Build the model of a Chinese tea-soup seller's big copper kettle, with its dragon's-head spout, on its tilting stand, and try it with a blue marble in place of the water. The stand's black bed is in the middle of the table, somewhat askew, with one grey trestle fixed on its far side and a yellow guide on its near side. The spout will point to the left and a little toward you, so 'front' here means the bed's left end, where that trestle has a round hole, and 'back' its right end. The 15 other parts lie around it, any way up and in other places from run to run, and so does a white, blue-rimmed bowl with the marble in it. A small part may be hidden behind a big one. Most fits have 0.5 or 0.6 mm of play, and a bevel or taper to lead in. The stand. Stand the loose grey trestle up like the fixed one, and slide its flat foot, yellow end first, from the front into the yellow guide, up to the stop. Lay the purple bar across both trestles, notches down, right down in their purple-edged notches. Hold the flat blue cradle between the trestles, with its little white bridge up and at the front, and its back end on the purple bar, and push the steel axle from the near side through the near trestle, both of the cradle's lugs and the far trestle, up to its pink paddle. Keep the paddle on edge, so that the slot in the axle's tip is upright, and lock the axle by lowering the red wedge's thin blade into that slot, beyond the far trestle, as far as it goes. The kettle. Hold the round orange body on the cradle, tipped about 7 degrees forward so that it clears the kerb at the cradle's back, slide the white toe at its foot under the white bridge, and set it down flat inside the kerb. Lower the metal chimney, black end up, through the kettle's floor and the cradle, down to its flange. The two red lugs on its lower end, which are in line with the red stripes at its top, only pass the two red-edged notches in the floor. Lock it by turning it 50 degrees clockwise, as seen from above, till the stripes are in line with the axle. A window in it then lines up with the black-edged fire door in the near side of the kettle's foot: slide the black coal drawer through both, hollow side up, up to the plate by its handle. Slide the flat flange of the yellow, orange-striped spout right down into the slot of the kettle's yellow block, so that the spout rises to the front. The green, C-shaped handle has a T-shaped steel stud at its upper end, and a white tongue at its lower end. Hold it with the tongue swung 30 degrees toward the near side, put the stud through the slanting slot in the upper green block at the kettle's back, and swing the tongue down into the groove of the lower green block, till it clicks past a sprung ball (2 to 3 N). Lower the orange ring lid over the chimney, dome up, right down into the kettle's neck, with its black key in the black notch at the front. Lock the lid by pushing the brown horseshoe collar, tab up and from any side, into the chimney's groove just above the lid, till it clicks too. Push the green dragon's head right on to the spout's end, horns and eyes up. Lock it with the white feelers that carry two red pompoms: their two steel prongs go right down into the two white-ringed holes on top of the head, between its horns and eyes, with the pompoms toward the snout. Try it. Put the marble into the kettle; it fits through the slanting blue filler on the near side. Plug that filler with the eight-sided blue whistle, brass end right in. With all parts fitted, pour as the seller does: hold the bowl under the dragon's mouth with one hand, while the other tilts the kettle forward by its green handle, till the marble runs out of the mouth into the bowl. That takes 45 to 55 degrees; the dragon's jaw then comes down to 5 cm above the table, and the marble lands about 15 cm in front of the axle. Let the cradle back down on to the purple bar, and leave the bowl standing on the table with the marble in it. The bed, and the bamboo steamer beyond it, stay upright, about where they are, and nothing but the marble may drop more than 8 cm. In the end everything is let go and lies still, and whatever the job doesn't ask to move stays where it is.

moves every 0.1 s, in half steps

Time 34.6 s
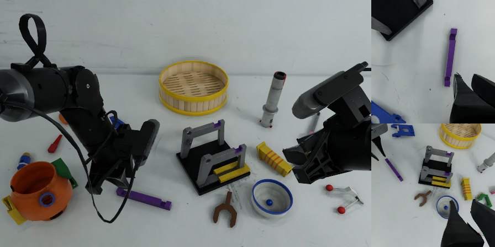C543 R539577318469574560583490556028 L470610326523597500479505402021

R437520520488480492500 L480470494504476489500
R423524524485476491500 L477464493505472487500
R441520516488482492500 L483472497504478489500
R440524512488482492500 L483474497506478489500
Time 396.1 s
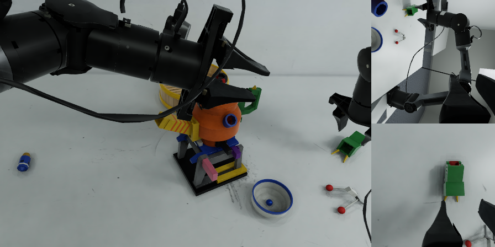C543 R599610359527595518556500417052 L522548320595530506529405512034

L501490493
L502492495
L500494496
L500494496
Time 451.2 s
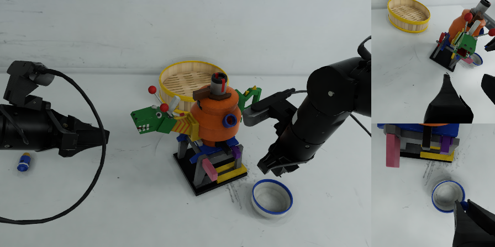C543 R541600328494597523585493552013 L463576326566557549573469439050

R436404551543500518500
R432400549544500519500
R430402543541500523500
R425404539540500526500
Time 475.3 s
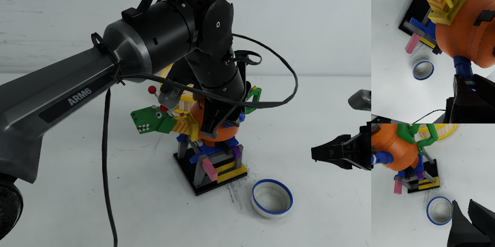C543 R560592329454569555589534532020 L521578337538588531542455579021

L497504503
hold
hold
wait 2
R522492514498510490500 L500502500500500500515
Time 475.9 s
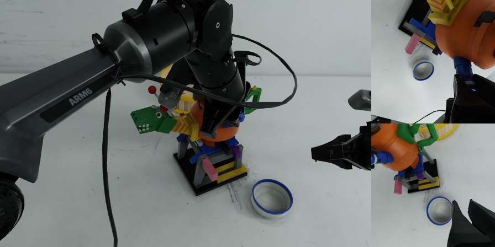C543 R560592329454569555589534532020 L521578337537588531542455579021

R543482527497520479500 L502502499500500500515
R563472542503530472500 L502502499500502500510
R572464551507534468500 L504502494
R549470539510524478500 L504502494
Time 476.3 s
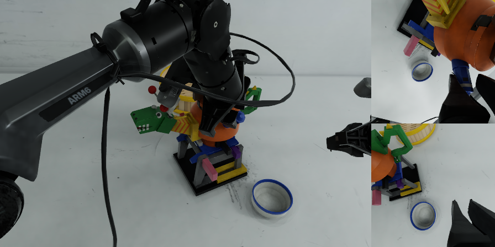C543 R570590335473575560596521517020 L520578338538587531542454578034

R546464543515522480500 L496490491
R548458548520522477500 L489480490
R537462542519518483500 L489480490
R536456550525518482500 L487470486
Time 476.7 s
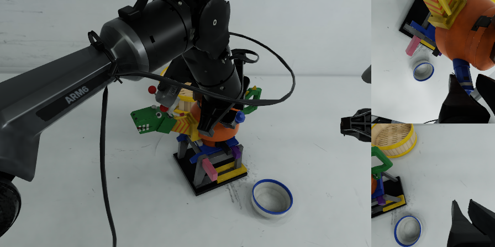C543 R577586341488572568599510507020 L519577337537588531542455579034

R536450559530518480500 L486460484
R528440571539516480500 L484452483504498500500
R520432577546512481500 L483448481509496500500
R501430574550506484500 L506470480513510499500
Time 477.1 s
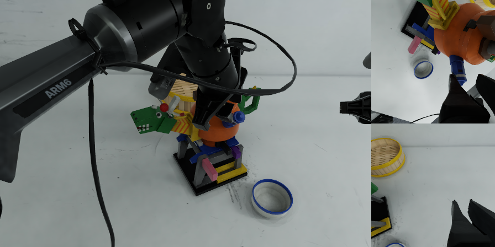C543 R582580350502559581600499498020 L517572336537587533542453578034

R489428571551500487500 L530494475515528500500
R470428564551494492500 L550514470517540499500
R458432557550490495500 L558520467519546498500
R446436546549484497500 L560516462519546494540
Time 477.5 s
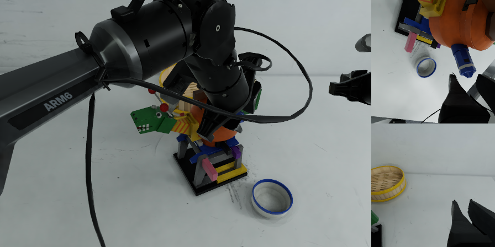C543 R579570361503536593600494499020 L523576332542585532557448563042

R440438536547482503500 L559512460521546493540
R453454522532486503500 L556510459524544491540
R470470511519490502500 L553510458524544491529
R484484503509494500500 L551512457526542490516
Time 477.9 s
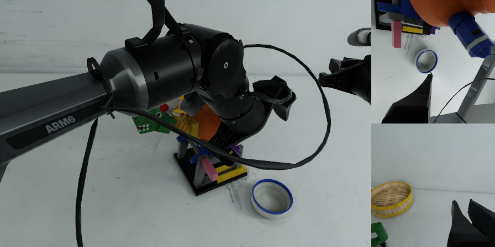C543 R573565364497521598600495504020 L531581326552580530569440541095

R487490501506496499500 L549512458526542490500
R490490502 L544512458531540490500
R490490502 L541512459532540492500
R492492502 L536514459534536493500
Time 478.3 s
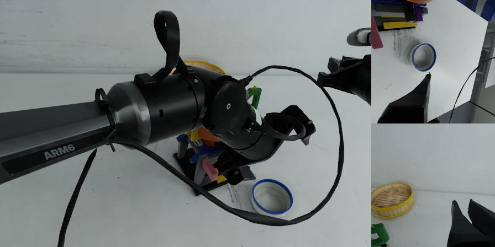C543 R573564364496520598600495505020 L537586320561574529574434514097

R494494501 L533514461536536492500
R496496500 L527516463539532493500
L524516467540530495500
L517516470540528497500
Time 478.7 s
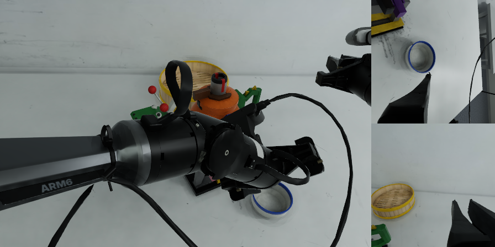C543 R572564365496519598600495506020 L540591315566569530574433490097

L514516472541526499500
L507518477544524500500
L502518481545522502500
L497518488546520505500
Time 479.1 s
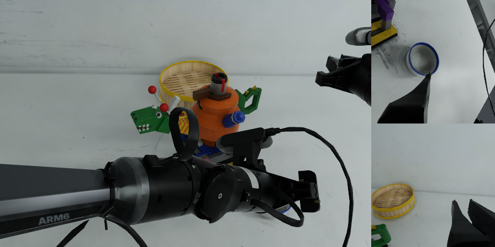C543 R572564365495519598600495506020 L540597311569563535572441464097

L493520490545516508500
L491520495545514508500
L488522499545514512500
L486524504544512515500
